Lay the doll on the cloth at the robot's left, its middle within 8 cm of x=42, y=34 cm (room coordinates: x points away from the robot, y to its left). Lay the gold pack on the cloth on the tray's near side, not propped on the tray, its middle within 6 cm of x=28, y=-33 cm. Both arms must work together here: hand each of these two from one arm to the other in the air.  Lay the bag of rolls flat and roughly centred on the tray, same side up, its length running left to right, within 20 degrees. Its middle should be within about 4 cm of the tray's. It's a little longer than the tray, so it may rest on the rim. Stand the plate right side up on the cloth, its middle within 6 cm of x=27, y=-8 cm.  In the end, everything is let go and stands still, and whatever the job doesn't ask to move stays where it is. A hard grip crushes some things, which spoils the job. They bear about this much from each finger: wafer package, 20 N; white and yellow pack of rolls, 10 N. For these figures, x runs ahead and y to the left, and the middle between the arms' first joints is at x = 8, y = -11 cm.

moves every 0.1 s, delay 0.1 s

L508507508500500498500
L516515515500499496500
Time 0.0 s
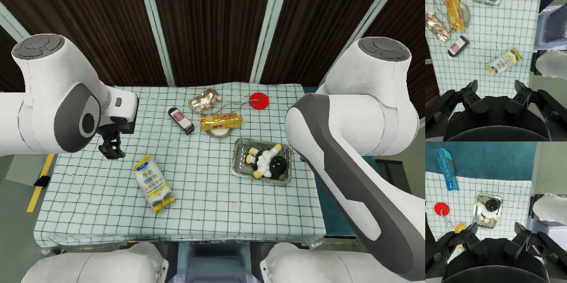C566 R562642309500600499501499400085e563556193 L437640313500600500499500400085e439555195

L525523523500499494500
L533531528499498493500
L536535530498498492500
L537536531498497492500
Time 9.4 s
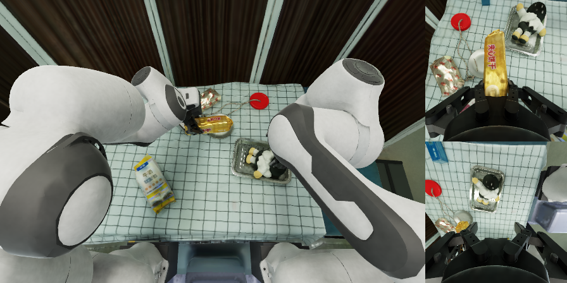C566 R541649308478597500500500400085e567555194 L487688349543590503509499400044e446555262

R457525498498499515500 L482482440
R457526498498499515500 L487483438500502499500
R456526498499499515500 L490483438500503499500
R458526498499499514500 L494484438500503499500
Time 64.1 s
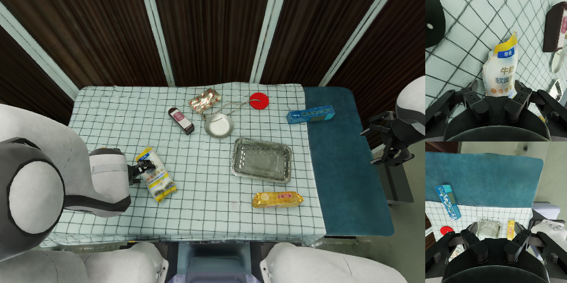C566 R617651310483598500501500400085e570549213 L435709308539588526574453549085e435552255

L508511505
L507510505
L507508504
L506506504
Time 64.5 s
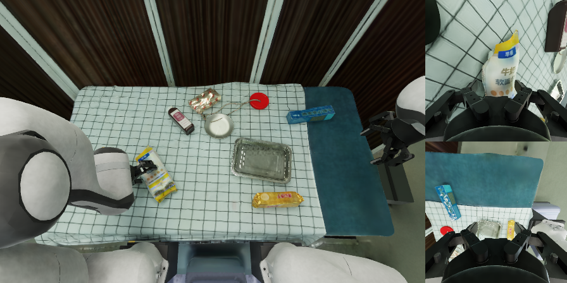C566 R617651310483598500501500400085e570549213 L436712309539588526574453549085e435553258

L505504504
L505503505
L505503505
L505503504
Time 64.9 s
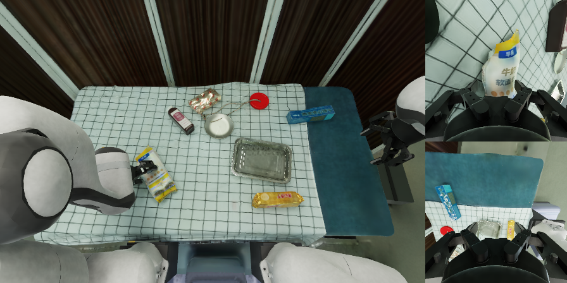C566 R617651310483598500501500400085e570549213 L436712309539588526574453548085e435553259

L505502504
L503502503
L502501502
hold
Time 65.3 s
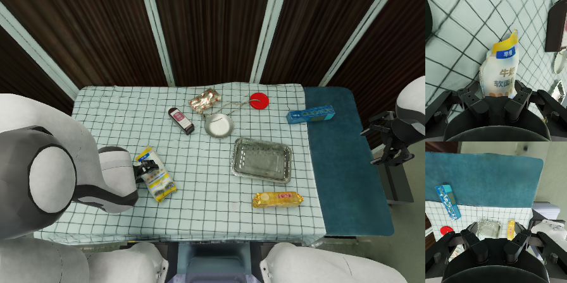C566 R617651310483598500501500400085e570549213 L437713310539588527574453548085e435554260

hold
hold
hold
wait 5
L500498499500500499488
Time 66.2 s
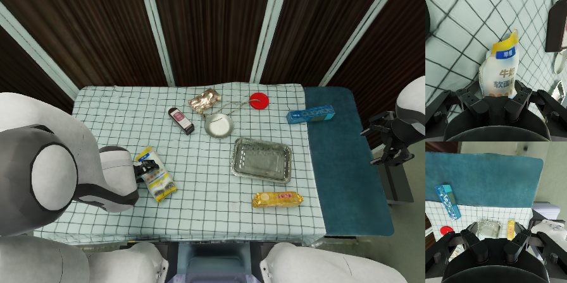C566 R617651310483598500501500400085e570549213 L437713310539588527574453548085e436554261

L500498499500500500488
L499498499500500500488
L497499498
L497500497
